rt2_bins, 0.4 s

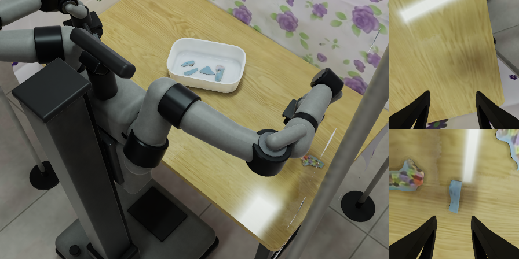R 422 -347 63, 1 -1 -100, -13 99 -1, 37. L 198 310 146, 0 0 -100, -94 34 0, 50. Base. Camera -359 -639 1260, 41 37 -84, 67 -74 0

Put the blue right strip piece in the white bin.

0 125 130 102 131 129 129 149 128 128 128 128 128 128 113 128 128 128
